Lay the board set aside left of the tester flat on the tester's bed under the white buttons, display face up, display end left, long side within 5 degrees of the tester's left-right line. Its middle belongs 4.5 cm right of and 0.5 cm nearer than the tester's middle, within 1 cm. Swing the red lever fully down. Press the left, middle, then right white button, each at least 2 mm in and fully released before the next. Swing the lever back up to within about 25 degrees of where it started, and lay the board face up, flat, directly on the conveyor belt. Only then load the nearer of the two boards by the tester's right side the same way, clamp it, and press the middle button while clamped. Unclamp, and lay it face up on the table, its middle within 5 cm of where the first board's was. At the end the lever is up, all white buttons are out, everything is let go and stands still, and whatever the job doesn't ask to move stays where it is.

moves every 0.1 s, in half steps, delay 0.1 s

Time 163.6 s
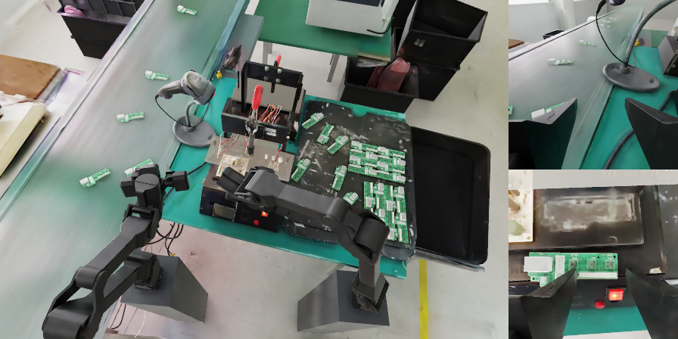C560 R512712346511590541596501473050 L434704368486534593599500515050

R536422483504488519500
R548414493507484524500
R547418489506482522500
R546418487506482522500
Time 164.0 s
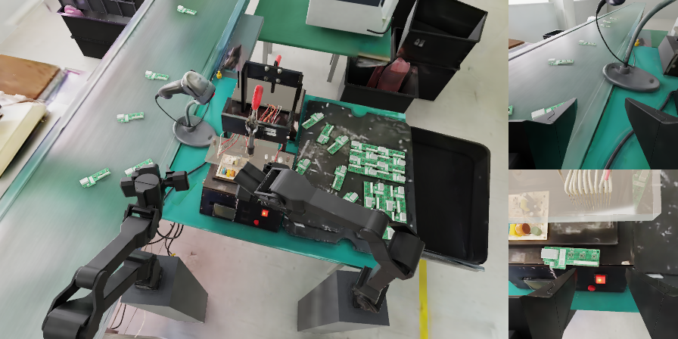C560 R520696343494589545597515483050 L434704368486534593599500515050

R547416489506484522500
R547414489508484522500
R547416487505484524500
R547414487505484524500
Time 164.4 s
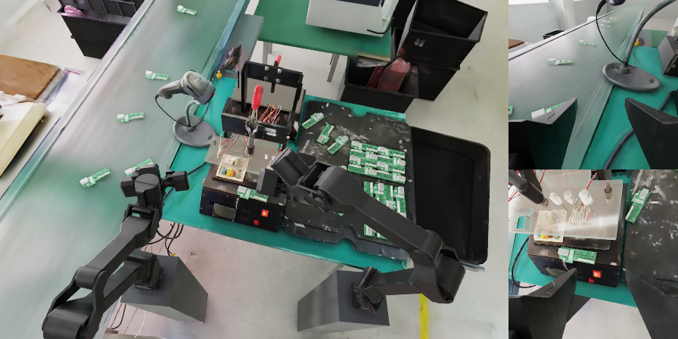C560 R529679341475585547595531495050 L434704368486534593599500515050

R547416487506482522500
R526450491505488513500
R509482496501496504500
hold
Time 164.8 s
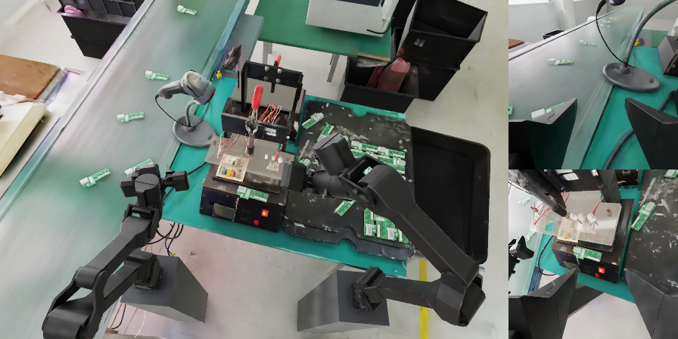C560 R534668339463580546591541503050 L434704368486534593599500515050

hold
hold
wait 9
R489492512504498503500
R463470542512488511500
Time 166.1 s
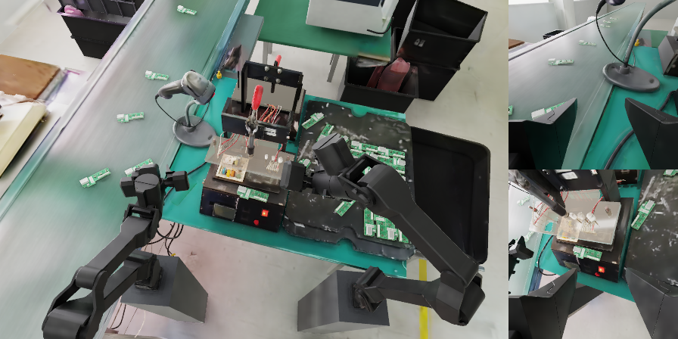C560 R534668339463580547591541503050 L434704368486534593599500515050

R435442579525478519500
R418420612536470524500
R418404632546466524500
R432402637553466521500
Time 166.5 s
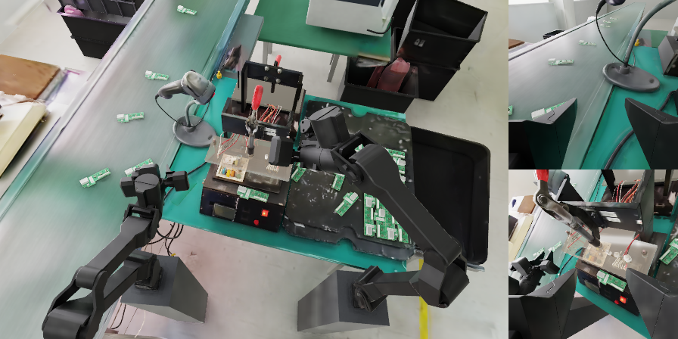C560 R519653360443562554582550529050 L434704368486534593599500515050

R448408624556470515500
R468430600549478510500
R482456560532486504500
R493480525514494503500
